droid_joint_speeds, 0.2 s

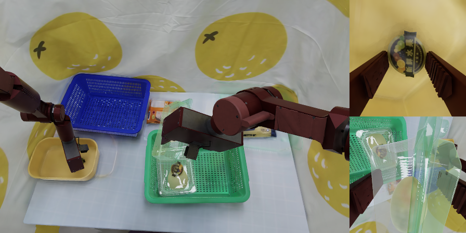R joints 78 101 -44 -106 21 -34 32, 324 -13 324, 14 47 -87, -1 88 47, 71. L joints 148 -93 -79 -103 -3 -27 -112, 360 380 26, -15 15 -98, -86 -50 5, 45. Camera 64 -19 890, 52 3 -86, 6 -100 0

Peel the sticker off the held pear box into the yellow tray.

[0.00, 0.00, 0.00, 0.00, 0.00, 0.00, 0.00, 0.66, 0.06, -0.01, 0.00, 0.05, 0.00, -0.04, 0.00, 0.34]
